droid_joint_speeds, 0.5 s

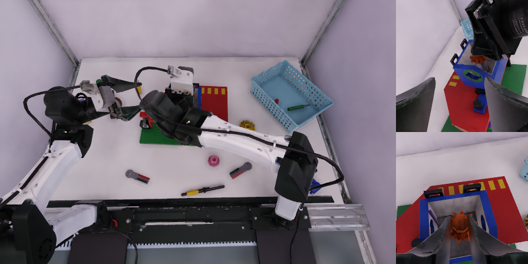R joints 60 106 92 -24 67 35, 351 12 257, 95 -19 -24, -19 -98 1, 20. L joints -2 68 42 36 66 14, 314 144 310, 36 -93 8, -85 -36 -39, 59. Camera -89 -10 837, 47 -2 -88, -2 -100 1

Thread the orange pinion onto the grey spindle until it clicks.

[0.00, 0.01, -0.08, 0.07, 0.01, 0.02, 1.00, 0.00, 0.00, 0.00, 0.00, 0.00, 0.00, 0.30]
